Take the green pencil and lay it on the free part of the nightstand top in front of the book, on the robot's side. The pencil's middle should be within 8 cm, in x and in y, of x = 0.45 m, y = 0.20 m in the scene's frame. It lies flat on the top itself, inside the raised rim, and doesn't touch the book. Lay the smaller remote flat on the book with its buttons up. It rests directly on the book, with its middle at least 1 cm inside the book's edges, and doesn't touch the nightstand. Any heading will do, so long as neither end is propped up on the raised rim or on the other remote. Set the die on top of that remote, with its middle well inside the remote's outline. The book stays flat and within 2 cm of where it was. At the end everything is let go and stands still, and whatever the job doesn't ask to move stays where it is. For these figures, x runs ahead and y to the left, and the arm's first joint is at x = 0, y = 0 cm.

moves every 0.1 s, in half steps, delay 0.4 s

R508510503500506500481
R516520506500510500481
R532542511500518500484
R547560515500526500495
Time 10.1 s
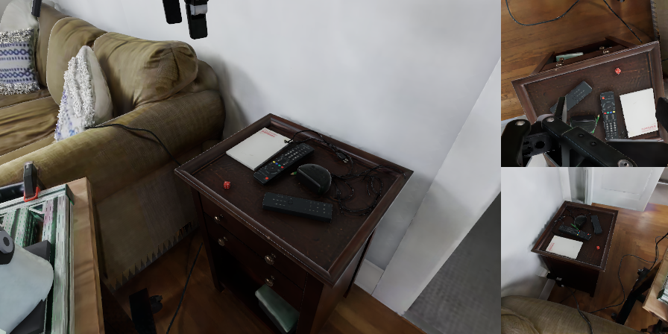C540 R482528351501600502447499585089e381447289

R557574517498526501500
R560582518499526503500
R560582520499524503500
R559584521499522503500
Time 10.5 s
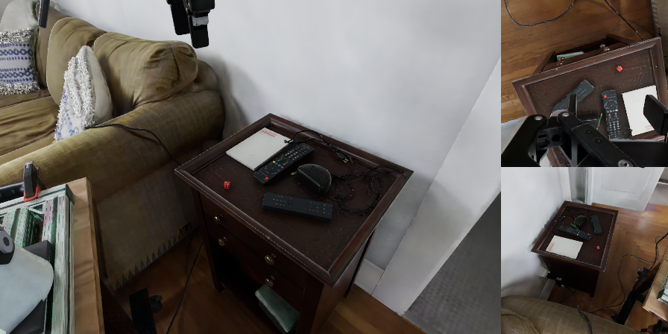C540 R485532352501600502453499588070e384446291

R558582523498522501500
R558582523498522501500
R547560520500516500500
R549560519500516500500
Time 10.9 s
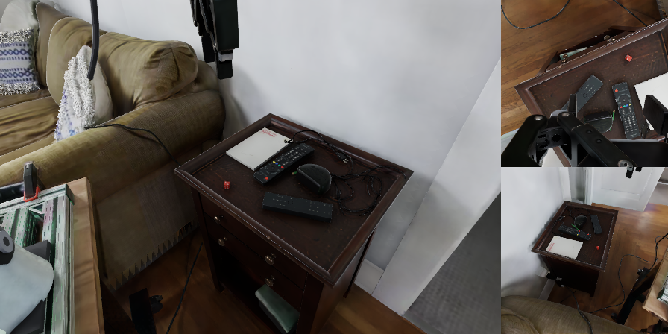C540 R492543354501600501462499593070e392444295

R553562519500518500500
R559570521500520500500
R549558519499516503500
R552564520499516503500
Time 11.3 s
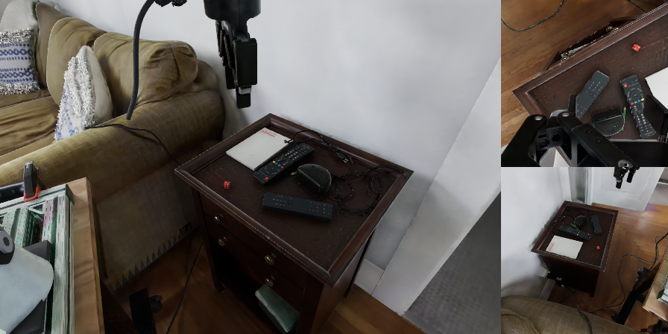C540 R498555356501600501471499596070e402443301

R554568521498516501500
R560576523500518500500
R549562519498514501500
R551566518498516501500
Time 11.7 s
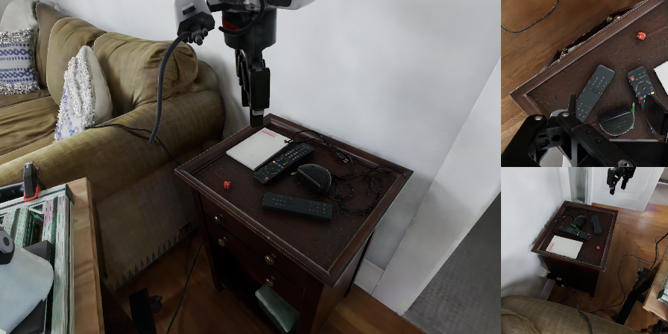C540 R505566358501600501479499598070e413443306

R553570519498516501500
R558578519497518499500
R549566514497514499500
R549572514497514499500
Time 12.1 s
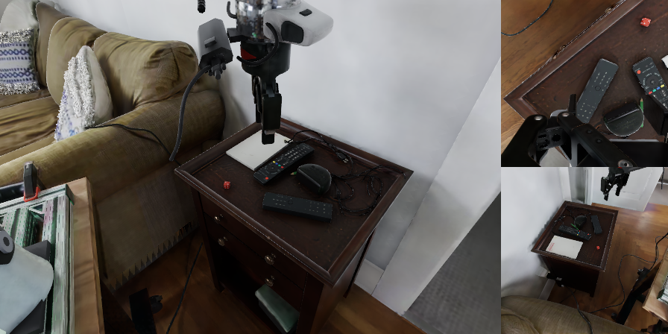C540 R510576360500600501487499599070e423446311

R551574513497516499500
R555582514499518498500
R549568510498516501500
R549574510498516501500
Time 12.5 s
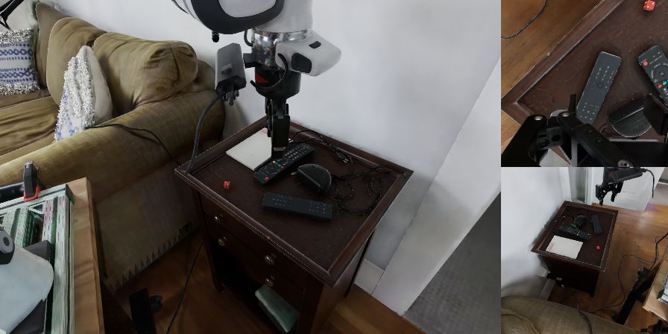C540 R514585362500600501493499600070e432449315

R550578512497518499500
R548578513499520498500
R545580512499520498500
R541574511497520499500
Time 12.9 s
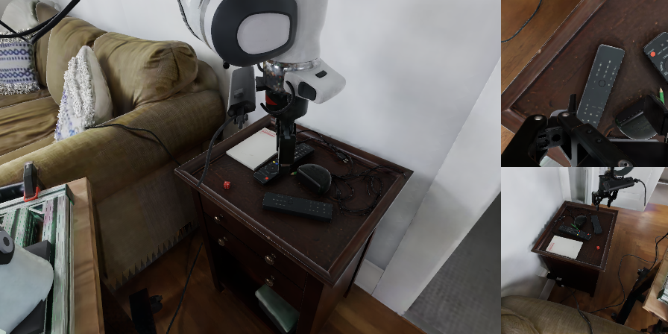C540 R519597363500600501502499600070e442455319

R536566511497520499500
R532546511497514499500
R528538511499514498500
R525530510499514498500
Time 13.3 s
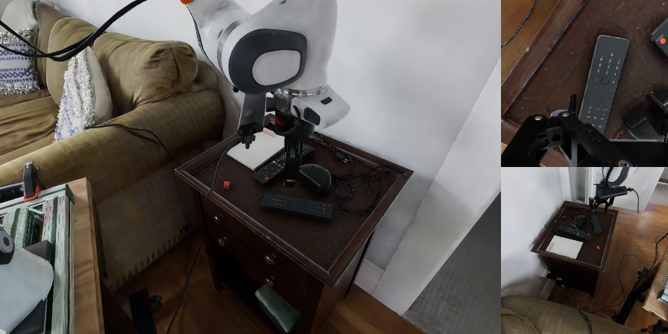C540 R523606364500600501510499599070e449460322

R521528508499516498500
R520526508499514498500
R520524508499514498500
R518522509500514500500
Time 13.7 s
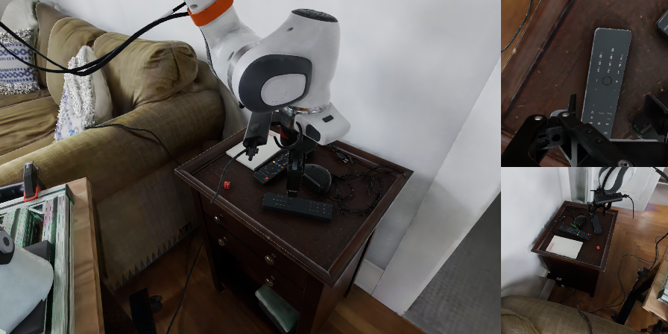C540 R526614365499600500518500598070e455466325

R517522507500514500500
R517520507502514499500
R516516506501510497500
R514510507499508498500
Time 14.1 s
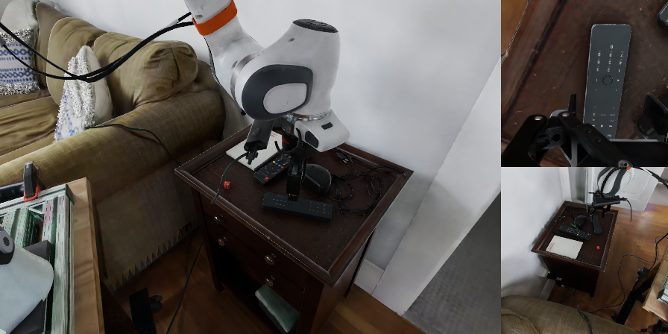C540 R527617365500600500523501597070e456468327

R512506506
R512502506
R512502506
R511502504
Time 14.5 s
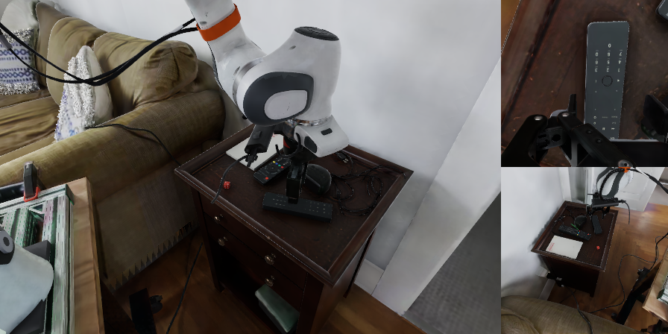C540 R527620365499600500528500596070e458469328

R509502505
R506502504
hold
hold
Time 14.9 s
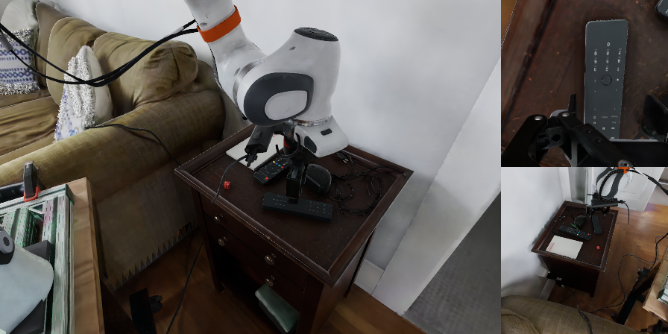C540 R528620365500600500529500596070e458470328

hold
hold
hold
hold
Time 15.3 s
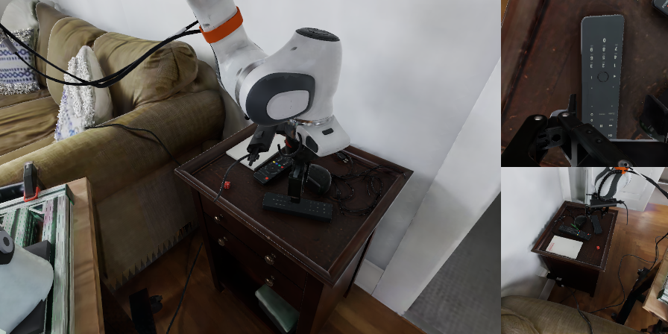C540 R529620366500600500530500595070e458471329

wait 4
R501510497
R505520497
R508536498
R510552498500498500500
R509556500
R512554501
R514544502503496496500
R515534504505496496500
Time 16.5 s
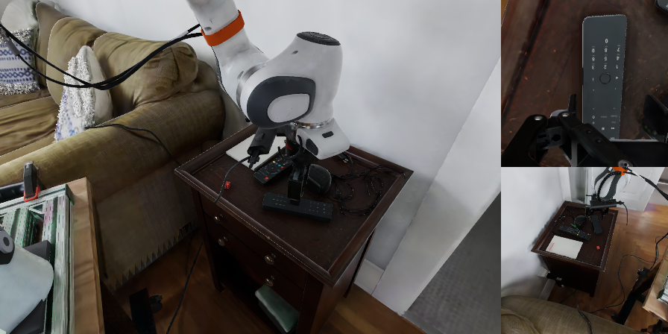C540 R529623366499600499530501595070e459472330

R514526502505496496500
R512520503505496496500
R511518504505496496500
R509516505505496496500
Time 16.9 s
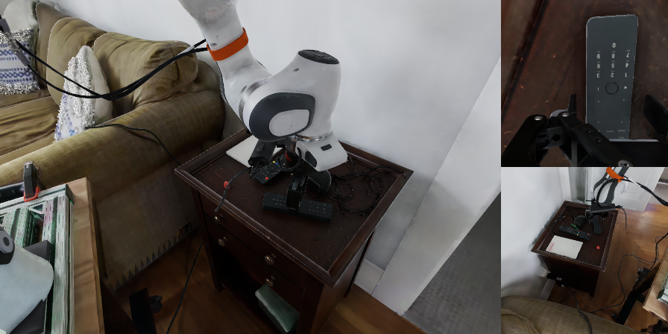C540 R528630365498600498530503595070e462476331

R508512503505496496460
R506508504505496496460
R506504504505496496460
R506502504505496496460
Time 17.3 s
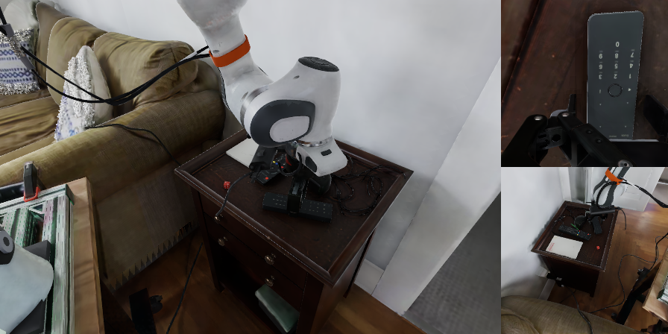C540 R529632365498600498530503595070e463478332

R506500504505496496460
R505498502505496496460
R504496503505496496460
R504496503505496496490
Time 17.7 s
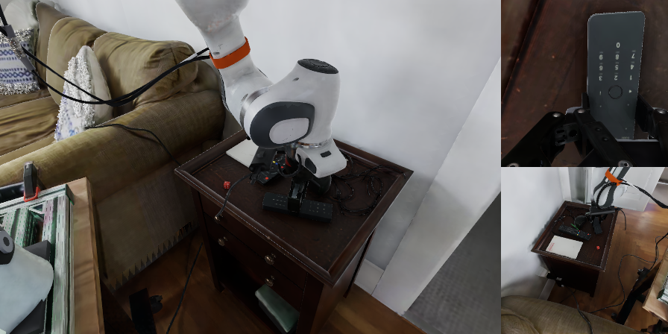C540 R529633365498600498530503595047e463478332

R501488502505496496490
R500482500505496496490
R495464498505496496490
R492446497505496496490
R491434495505496496490
R488426493503496496490
R488444494
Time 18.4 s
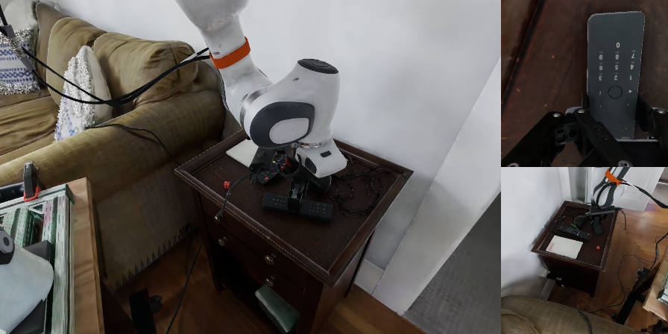C540 R529632365498600498530503595047e463478332

R491464495
R491482495
R490492494
R490494494
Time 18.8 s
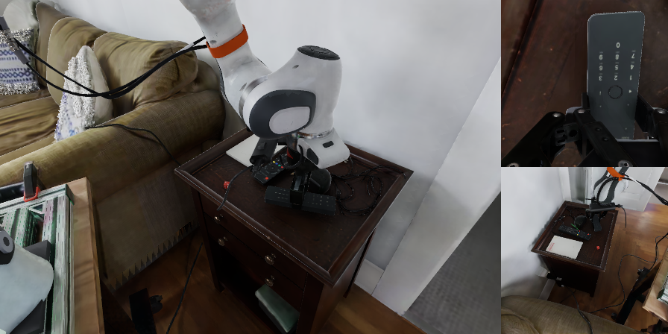C540 R530626366500600499530501595047e461475331

R490494494
R490494494
R491492495
R494492496
R496490497
R499492498
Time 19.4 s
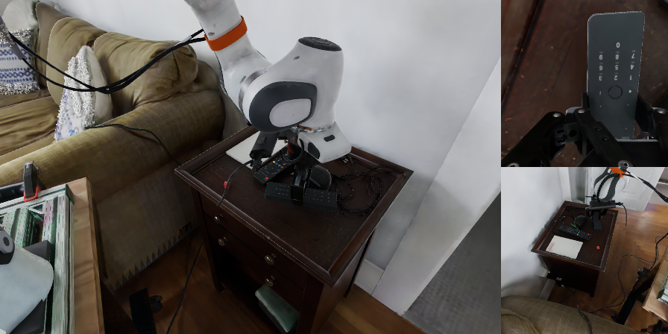C540 R530624366500600499530501596047e460473330

R499494498
hold
hold
hold
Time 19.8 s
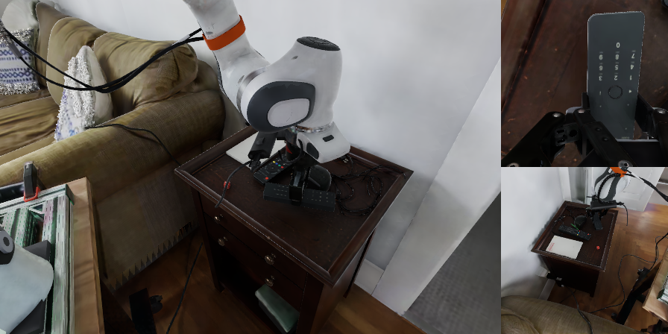C540 R529623365500600499528501596047e459472330

R503504501
R503502501
R503502501
R503502501
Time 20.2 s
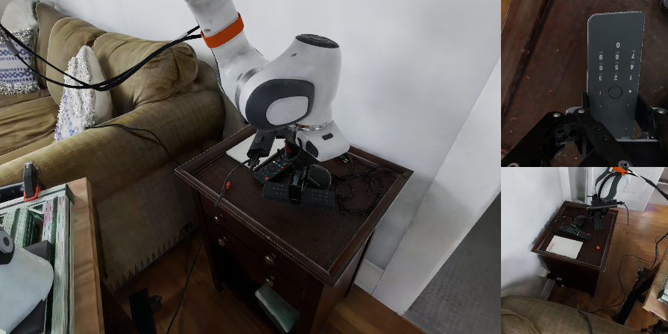C540 R529623365500600499528501596047e459471329

R503502501
R504502503
R492490502502492499490
R482478500502484499490
R460466513502472499490
R440458527502462499490
R429460547500460500490
R427466561500460500490
R433472565499464498490
R443482571497468499490
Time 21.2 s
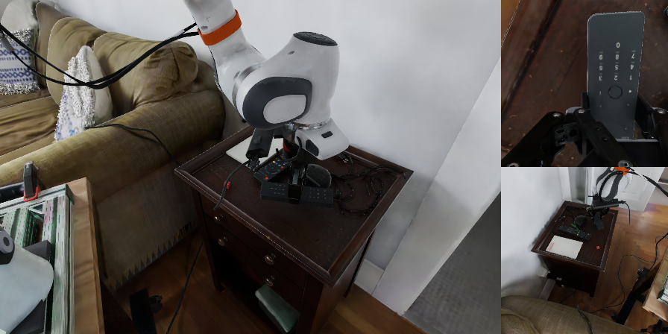C540 R525620366500600500518500598047e457469329

R452488576497468499490
R459494582497468499490
R471496560497476499490
R482498564496476500490
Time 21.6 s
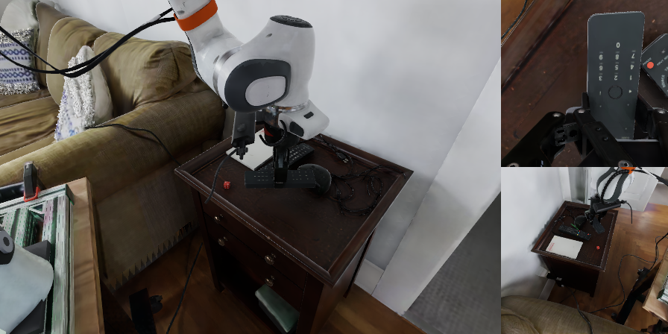C540 R516616376500600501500499600047e453466330

R488502572496474500490
R489506587496472500490
R491510575496476500490
R494518580496476502490
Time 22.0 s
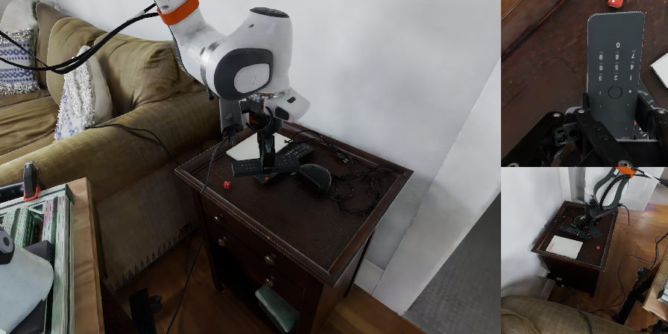C540 R509615387500600502487498599047e450466333

R496522584495474503490
R500524593494472501490
R504522582494476501490
R504526587494474501490
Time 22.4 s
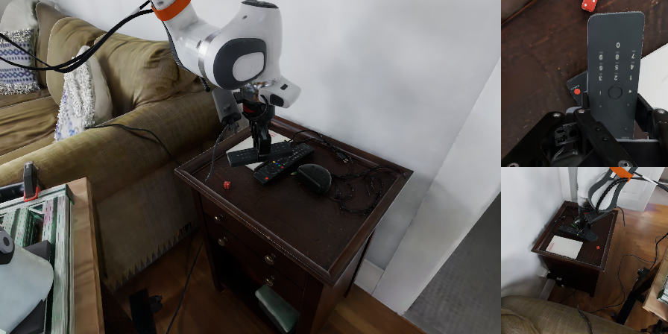C540 R506614398501600502475498597047e449467337

R507528590494472501490
R509530593496470500490
R515540597496464500490
R521546594496460500490
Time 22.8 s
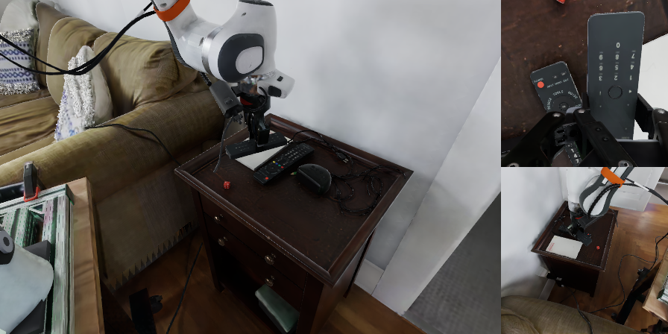C540 R504616410501600502463498593047e450471342

R521542572494468501490
R528548558496468500490
R529548546496464500490
R525540534496470500490
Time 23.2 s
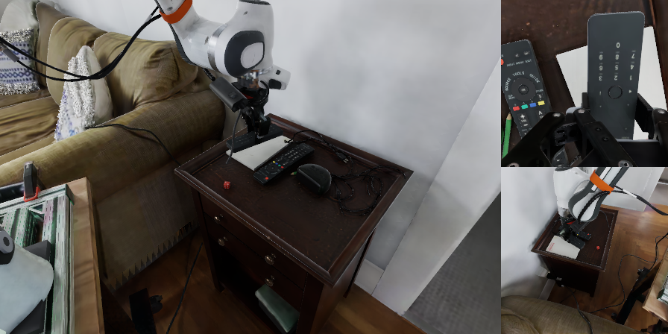C540 R504618422500600502448498585047e452477346

R522542527496472500490
R522540523496474500490
R518534516496480500490
R518532514496488500490
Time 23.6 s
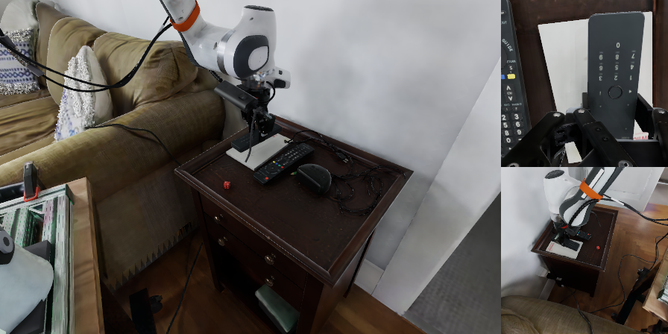C540 R506623429500600502435498576047e455484350

R514530511496494500490
R511524510
R511524508
R508524507
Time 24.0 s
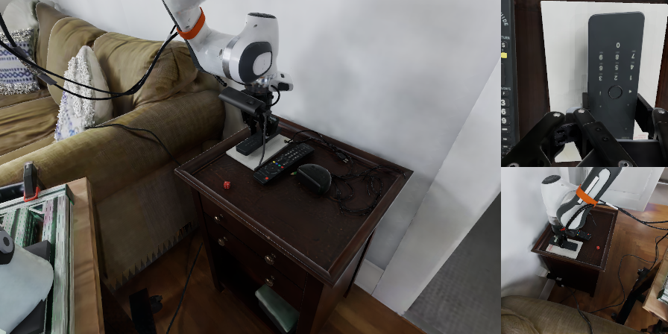C540 R508626430500600502428499569047e457489352

R503516501
R500510496
R501506497496498500517
R501506497496498500517
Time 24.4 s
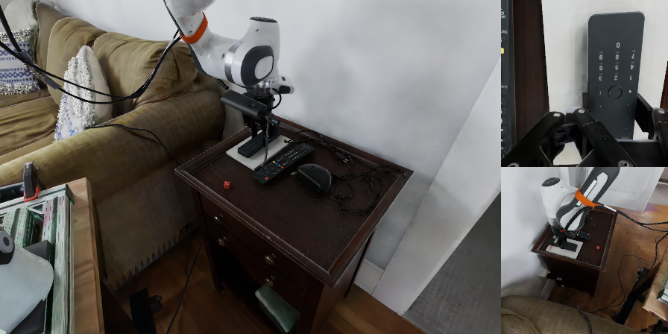C540 R508629431500600502427499568047e457491352

R501506497496498500517
R501506497496498500511
R501506497
R501506497
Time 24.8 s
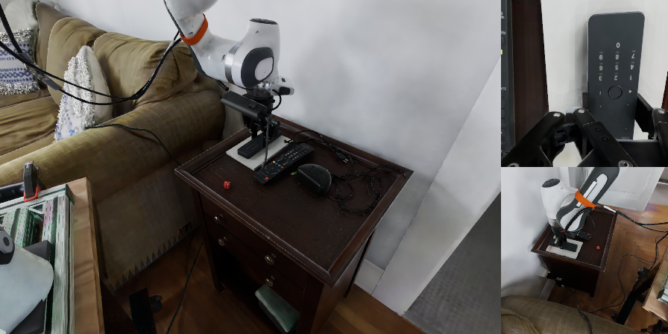C540 R508629431500600502427499568050e457491352

R502504499
R504504503
R503504505
R503506505
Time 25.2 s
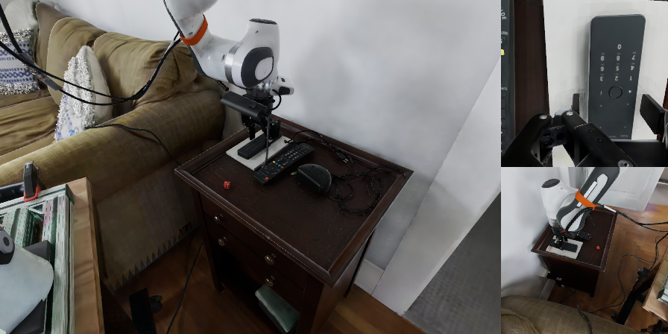C540 R508629430500600501426500567064e458491352

R500506504
R501504502
hold
hold
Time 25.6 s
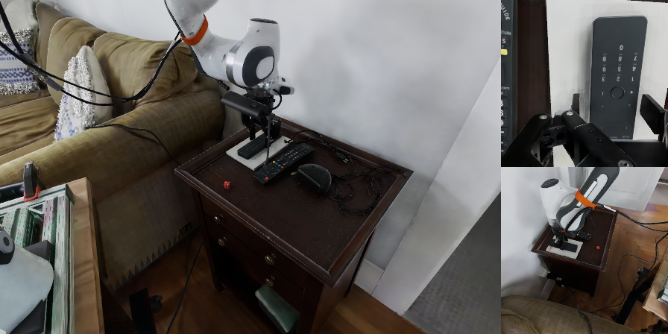C540 R508630430500600500426500567064e458492352

hold
hold
hold
hold
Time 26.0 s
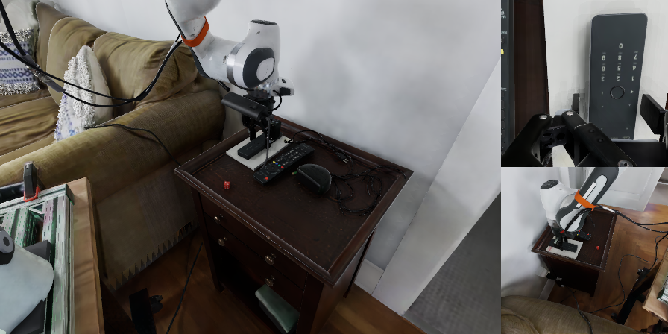C540 R508630430500600500427500568064e458492352

R496484495
R492472493
R486450480500508500500
R480430467500516500500
R464428439500528500482
R450432418499538503481
R452450423501532502485
R450462413502534499495
R449474407502538499500
R452480414504534498500
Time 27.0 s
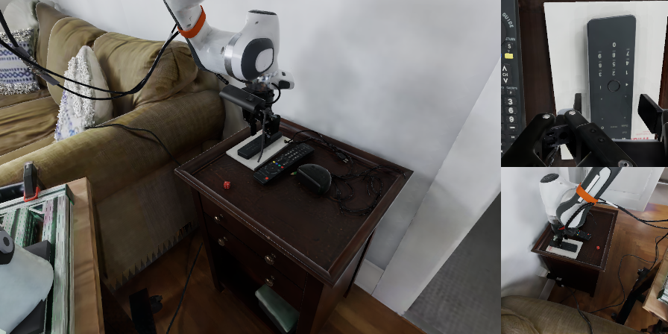C540 R507623427500600499434501575051e456486350

R451480411504536498500
R446478406504538498500
R451478411504536498500
R448478405503538496500
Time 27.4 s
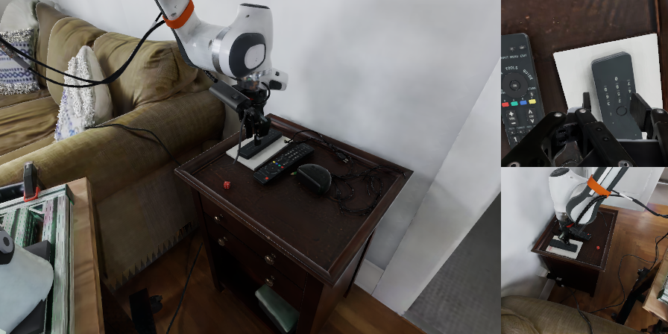C540 R501620418499600498448501585045e453477346

R448480405503540496500
R453480416503536496500
R457482423503536496500
R461482432505536496500
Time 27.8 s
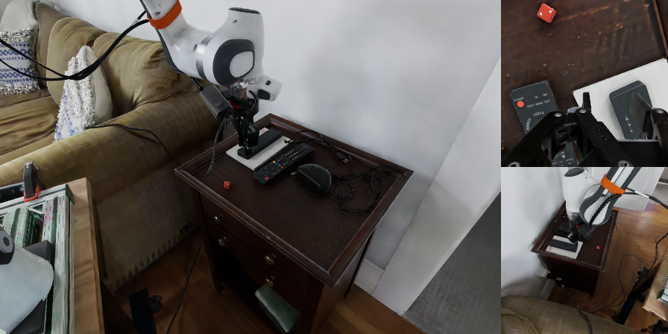C540 R496620407499600498463501593045e449471342

R464484439505534496500
R472484451505526496500
R477484456503526496500
R479484461503526496500
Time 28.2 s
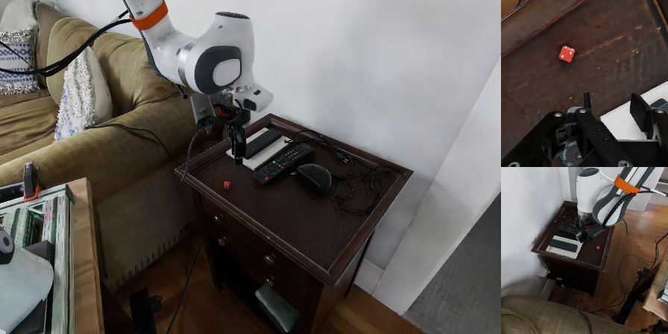C540 R490620398498600498479501598045e446466339

R482486462503526496500
R482486467502524495500
R485486468504520494500
R485488469505522496500
